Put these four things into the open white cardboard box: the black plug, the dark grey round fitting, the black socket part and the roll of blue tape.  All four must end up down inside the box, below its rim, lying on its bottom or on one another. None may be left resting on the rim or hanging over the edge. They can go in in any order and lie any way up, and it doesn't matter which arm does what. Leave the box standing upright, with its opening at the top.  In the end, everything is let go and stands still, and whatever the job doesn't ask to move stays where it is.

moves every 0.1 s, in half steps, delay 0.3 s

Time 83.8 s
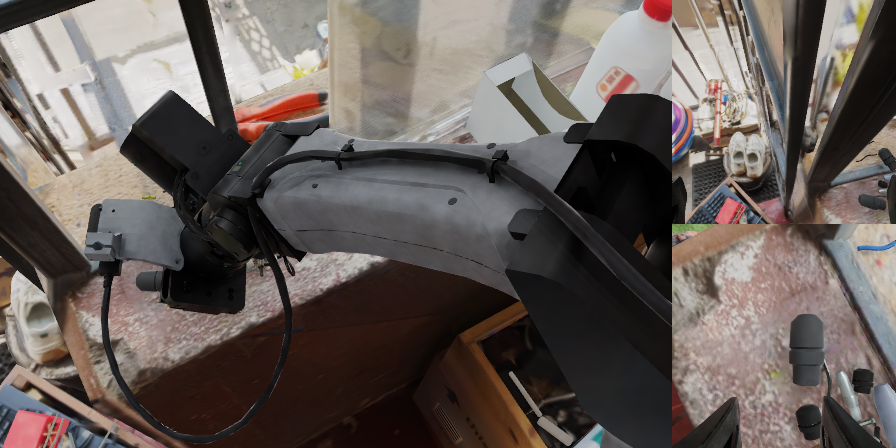C563 R458644307449586500498498600041 L418580295479556581597500525098

R471476527507502512500
R473478525509502511500
R475480525509500511500
R479482521508500508500
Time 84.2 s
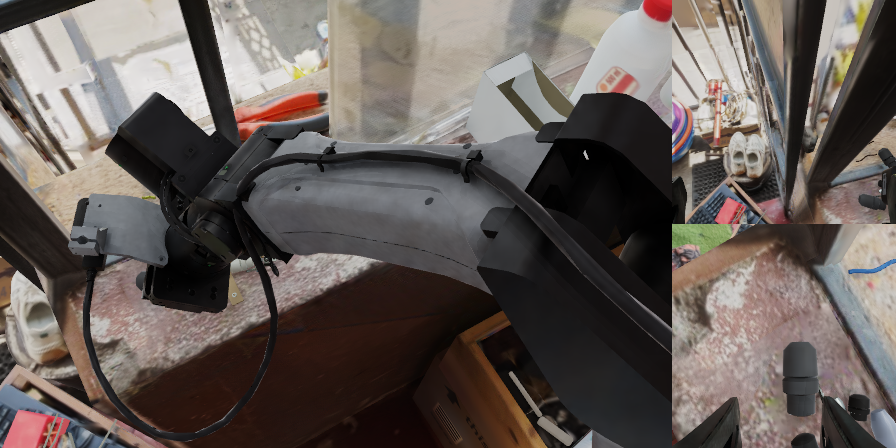C563 R456644307448585501500499600041 L418580295479556581597500525098

R487490515506500506500
R495496510
hold
hold
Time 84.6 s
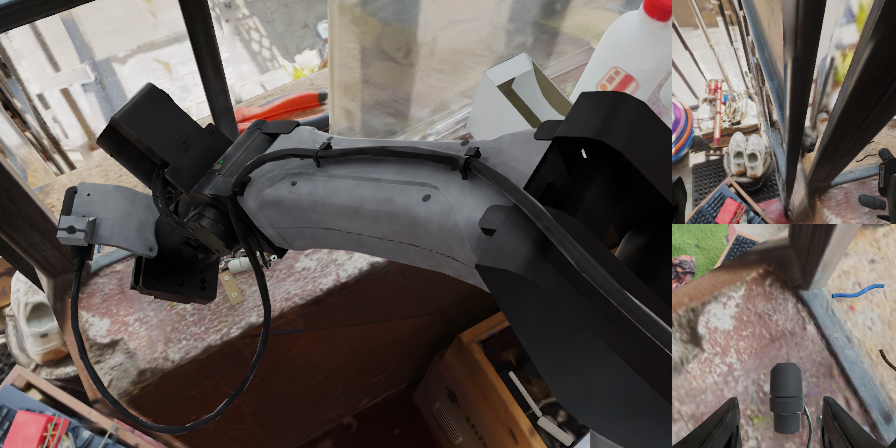C563 R453642309444583503500496600041 L418580295479556581597500525098

R502504500
R502504498
R502502498
hold
